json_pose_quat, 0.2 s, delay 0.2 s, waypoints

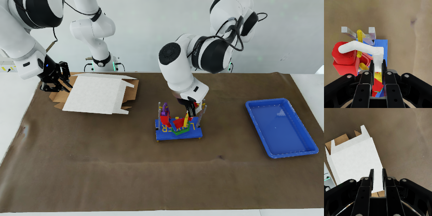R 529 -396 295, -11 24 -97, 88 -42 -20, 18. L 589 110 206, -4 35 -94, 100 9 -1, 14. Camera 1041 -46 876, -58 3 -82, 2 100 2
{"right": {"position": [0.529, -0.396, 0.295], "rotation": [0.131, -0.844, -0.521, -0.017], "gripper": 0.018}, "left": {"position": [0.589, 0.110, 0.206], "rotation": [0.134, -0.666, -0.725, -0.116], "gripper": 0.014}}

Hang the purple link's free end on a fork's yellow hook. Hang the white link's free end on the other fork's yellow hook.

{"right": {"position": [0.531, -0.455, 0.270], "rotation": [0.219, -0.834, -0.506, -0.010]}, "left": {"position": [0.586, 0.112, 0.199], "rotation": [0.134, -0.660, -0.732, -0.108], "gripper": 0.000}}
